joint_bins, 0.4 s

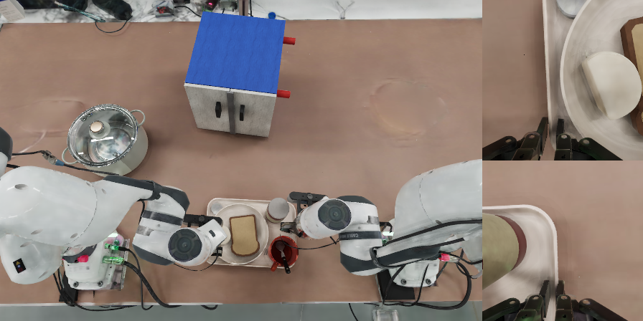R joints 106 2 -21 -165 -3 173 94, 23 -156 44, 1 8 -100, -7 -99 -8, 10. L joints -63 5 -31 -158 13 163 -100, -39 147 44, 2 1 -100, -9 -100 -1, 12. Camera -89 23 1036, 35 0 -94, -1 -100 0

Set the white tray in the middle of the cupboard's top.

128 129 129 128 129 128 127 0 127 128 129 128 128 128 128 0
